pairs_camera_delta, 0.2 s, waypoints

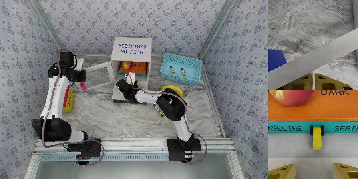R -23 -57 1040, 5 -52 85, 100 5 -3, 38. L -310 -76 878, 5 0 100, 100 8 -5, 0. Camera 978, 0 -50 -86

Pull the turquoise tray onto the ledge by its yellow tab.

R: position x=+0 y=-2 z=+1 rotation rx=+0.7 ry=+0.3 rz=+0.9 grip=+1 | L: position x=+0 y=+0 z=+0 rotation rx=+0.0 ry=-0.1 rz=+0.0
